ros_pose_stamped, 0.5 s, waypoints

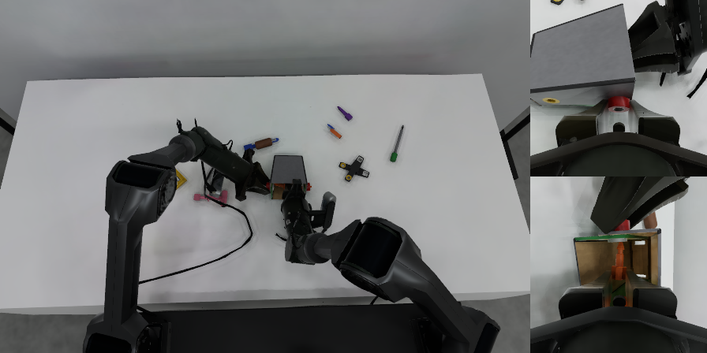R 359 -11 38, 83 9 -55, 56 -9 82, 14. L 368 54 35, -24 -69 -69, -97 13 20, 20. Camera 20 38 954, 38 2 -93, -1 -100 -2
right_pose: {position: {x: 0.3593, y: -0.0110, z: 0.0381}, orientation: {x: 0.638, y: 0.609, z: 0.373, w: 0.289}}
right_gripper: {position: 0.0136}
left_pose: {position: {x: 0.3676, y: 0.0542, z: 0.0347}, orientation: {x: 0.633, y: -0.665, z: 0.183, w: 0.352}}
left_gripper: {position: 0.0202}

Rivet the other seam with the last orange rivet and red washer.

right_pose: {position: {x: 0.3547, y: 0.0040, z: 0.0403}, orientation: {x: 0.624, y: 0.624, z: 0.382, w: 0.275}}
right_gripper: {position: 0.0000}
left_pose: {position: {x: 0.3679, y: 0.0658, z: 0.0357}, orientation: {x: 0.630, y: -0.664, z: 0.183, w: 0.358}}
left_gripper: {position: 0.0000}
